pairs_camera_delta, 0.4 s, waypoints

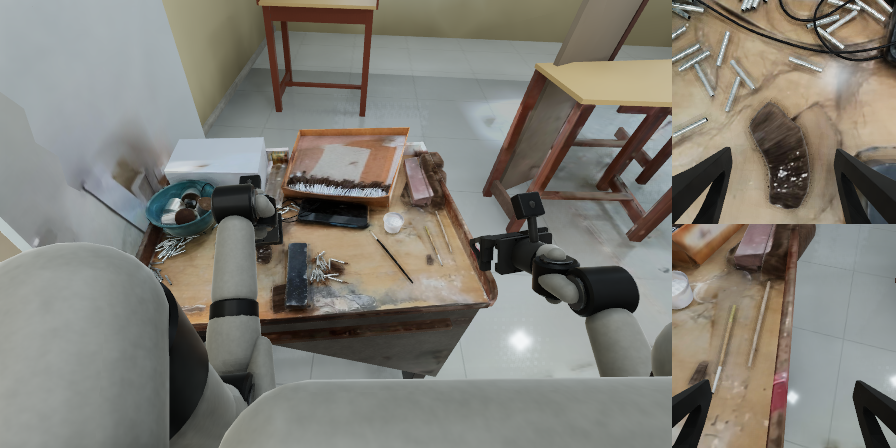R 322 34 675, -16 -21 96, 98 -13 14, 89. L -173 27 746, -7 23 97, 99 -8 9, 67. Base. Camera 612, 1 -69 -73

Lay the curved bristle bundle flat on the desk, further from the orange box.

R: position x=+0 y=+0 z=+0 rotation rx=-0.1 ry=+0.0 rz=-0.1 | L: position x=-1 y=+23 z=+24 rotation rx=+0.1 ry=-0.3 rz=-0.2 grip=+1
